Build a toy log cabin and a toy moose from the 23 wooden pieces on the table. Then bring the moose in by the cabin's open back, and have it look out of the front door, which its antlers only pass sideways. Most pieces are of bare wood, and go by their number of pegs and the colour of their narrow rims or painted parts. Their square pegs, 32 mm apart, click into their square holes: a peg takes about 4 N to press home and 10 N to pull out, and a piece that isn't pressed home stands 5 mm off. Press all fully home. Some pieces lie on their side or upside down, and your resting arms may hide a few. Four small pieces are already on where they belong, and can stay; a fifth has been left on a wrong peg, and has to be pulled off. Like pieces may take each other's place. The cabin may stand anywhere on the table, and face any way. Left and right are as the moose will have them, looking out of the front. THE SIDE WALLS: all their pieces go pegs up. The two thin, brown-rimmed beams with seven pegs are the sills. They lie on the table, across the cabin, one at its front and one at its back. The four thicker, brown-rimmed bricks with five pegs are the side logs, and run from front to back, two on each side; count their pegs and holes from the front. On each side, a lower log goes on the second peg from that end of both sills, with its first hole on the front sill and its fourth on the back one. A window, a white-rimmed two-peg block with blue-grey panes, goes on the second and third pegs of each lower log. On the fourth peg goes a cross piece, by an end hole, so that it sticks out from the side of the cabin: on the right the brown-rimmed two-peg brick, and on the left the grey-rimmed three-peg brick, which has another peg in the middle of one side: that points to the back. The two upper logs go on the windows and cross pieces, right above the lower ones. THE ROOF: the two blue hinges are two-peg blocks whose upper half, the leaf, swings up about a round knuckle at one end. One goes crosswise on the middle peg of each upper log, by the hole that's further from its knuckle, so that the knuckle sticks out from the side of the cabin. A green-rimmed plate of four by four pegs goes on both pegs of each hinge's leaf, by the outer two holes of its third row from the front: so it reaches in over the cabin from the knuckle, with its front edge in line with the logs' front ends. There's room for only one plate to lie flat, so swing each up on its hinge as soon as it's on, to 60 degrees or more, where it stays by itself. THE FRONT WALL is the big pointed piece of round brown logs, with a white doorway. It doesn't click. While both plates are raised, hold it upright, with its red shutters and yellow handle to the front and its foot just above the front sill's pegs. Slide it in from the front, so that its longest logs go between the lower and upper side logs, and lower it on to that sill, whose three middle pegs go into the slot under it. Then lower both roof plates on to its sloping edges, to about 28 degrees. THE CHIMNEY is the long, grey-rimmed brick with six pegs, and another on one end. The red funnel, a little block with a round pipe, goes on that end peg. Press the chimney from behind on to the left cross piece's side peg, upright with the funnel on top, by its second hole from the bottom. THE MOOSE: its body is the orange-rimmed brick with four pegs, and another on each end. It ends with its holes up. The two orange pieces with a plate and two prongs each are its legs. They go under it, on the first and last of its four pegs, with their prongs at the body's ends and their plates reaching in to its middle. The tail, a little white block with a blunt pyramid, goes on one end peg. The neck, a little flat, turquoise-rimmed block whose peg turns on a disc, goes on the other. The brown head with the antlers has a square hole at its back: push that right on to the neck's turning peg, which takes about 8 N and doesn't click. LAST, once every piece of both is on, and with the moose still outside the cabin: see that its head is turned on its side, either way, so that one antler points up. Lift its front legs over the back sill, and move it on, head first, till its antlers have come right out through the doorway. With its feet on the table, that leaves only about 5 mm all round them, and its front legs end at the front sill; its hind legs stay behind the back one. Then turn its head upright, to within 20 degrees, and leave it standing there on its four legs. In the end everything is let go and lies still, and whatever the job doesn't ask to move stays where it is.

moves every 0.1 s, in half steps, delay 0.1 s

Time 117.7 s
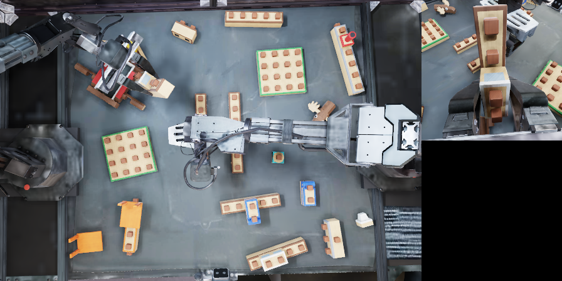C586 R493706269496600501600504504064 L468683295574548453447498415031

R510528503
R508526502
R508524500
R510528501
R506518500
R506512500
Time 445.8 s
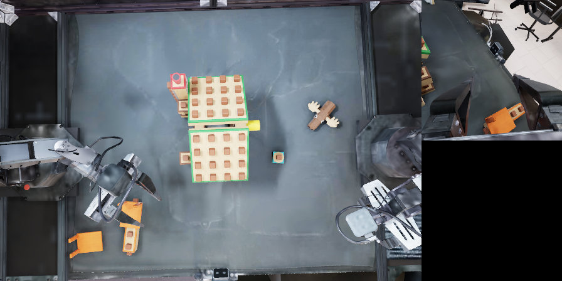C586 R603688212502591458533460415064 L467669219566541437444470422061

R534516538569504491500 L468482414545560476500
R501522512558506507500 L464484418541562474500
R481530487547504514500 L460484420539562474500
R476532467529500513500 L452488425537562476500
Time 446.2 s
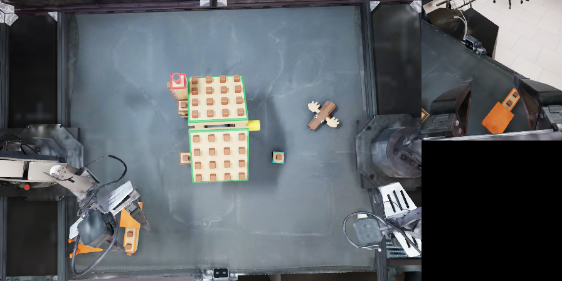C586 R607693218504600495526494404064 L459668205546551428416499446061

R476530455514498509500 L449490429535564476500
R484528463502496504500 L443492435535566476500
R491528474 L443494441533564478500
R495516482 L438498449533566478500
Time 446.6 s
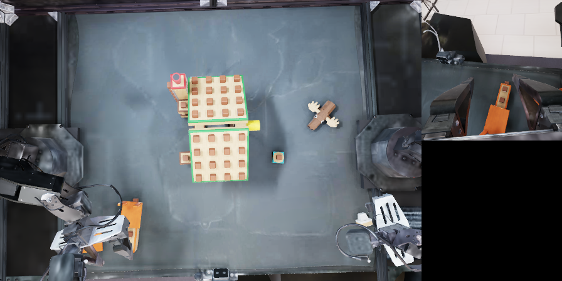C586 R604699214501600501526500403064 L448668195523563426403519486061

R499508490 L438500455533566478500
R500502492 L440506465533564480500
R502502492 L439508471533564480500
R500502492 L443510481535564482500
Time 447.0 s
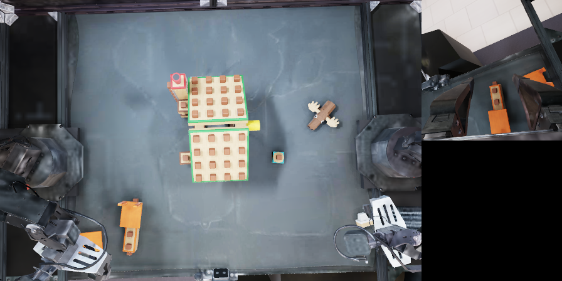C586 R604700213501600500526500403064 L435671190503577436410530531061

R500500494 L445512487535564482500
R500498494 L450512495537564480500
R500498494 L454514502537562480500
R498498494 L462514506537562478500
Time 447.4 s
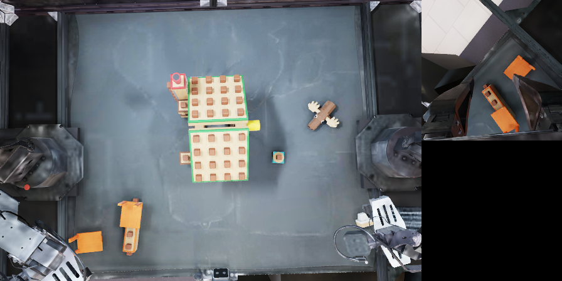C586 R604700213501600501527501404064 L424674191490590457434526571061

R498498494 L467514510537560478500
R498498496 L477520515539558476500
L483522515539556476500
L492530510533550478500
